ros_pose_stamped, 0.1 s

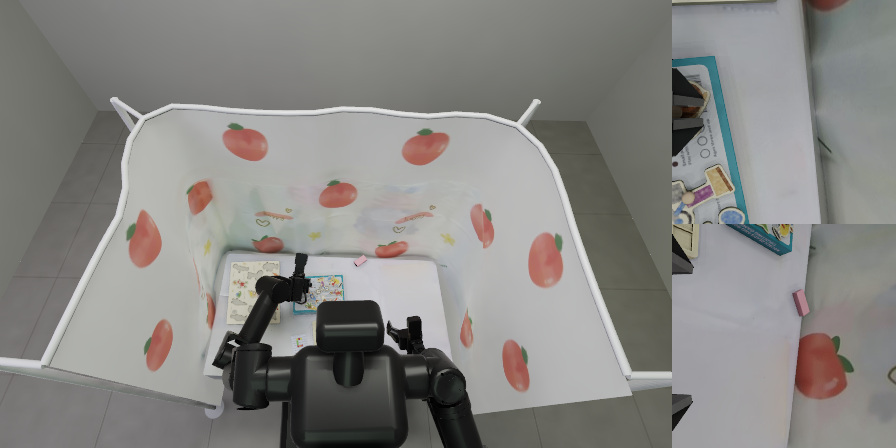R 251 -229 146, 80 12 -59, 14 -99 -1, 86. L 442 154 77, 47 -8 -88, -16 -99 0, 10. Camera -112 40 1499, 51 -2 -86, -1 -100 1
right_pose: {position: {x: 0.2506, y: -0.2292, z: 0.1461}, orientation: {x: -0.890, y: -0.060, z: -0.451, w: 0.038}}
right_gripper: {position: 0.0858}
left_pose: {position: {x: 0.4422, y: 0.1540, z: 0.0768}, orientation: {x: 0.966, y: -0.079, z: 0.245, w: 0.021}}
left_gripper: {position: 0.0095}

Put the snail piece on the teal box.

right_pose: {position: {x: 0.2506, y: -0.2291, z: 0.1462}, orientation: {x: -0.890, y: -0.061, z: -0.451, w: 0.039}}
right_gripper: {position: 0.0859}
left_pose: {position: {x: 0.4481, y: 0.1441, z: 0.0759}, orientation: {x: 0.965, y: -0.093, z: 0.244, w: 0.020}}
left_gripper: {position: 0.0038}
